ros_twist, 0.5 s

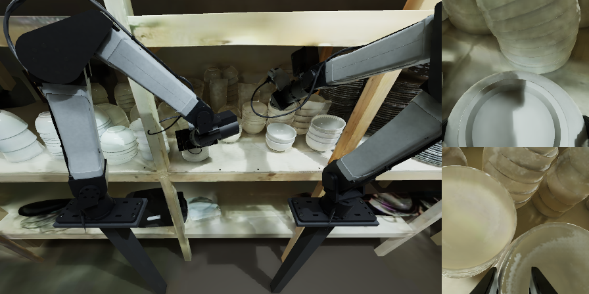R 372 -222 168, 78 21 -59, 48 -81 35, 23. L 256 87 73, 77 28 -58, 34 -94 -1, 87. Camera -256 -4 427, 79 -1 -61, -1 -100 1

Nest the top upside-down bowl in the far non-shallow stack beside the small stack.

right_twist: {linear: {x: 0.000, y: 0.001, z: 0.002}, angular: {x: 0.00, y: 0.00, z: 0.00}}
right_gripper: {position: 0.024}
left_twist: {linear: {x: 0.000, y: 0.001, z: 0.000}, angular: {x: -0.01, y: -0.01, z: 0.00}}
left_gripper: {position: 0.060}
